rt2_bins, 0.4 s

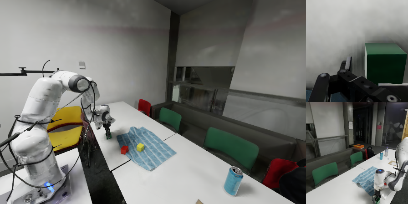R 422 266 30, -1 0 -100, 14 99 0, 88. Camera 158 -706 708, 64 70 -31, 74 -67 3

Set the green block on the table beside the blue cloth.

0 128 128 128 128 128 128 11
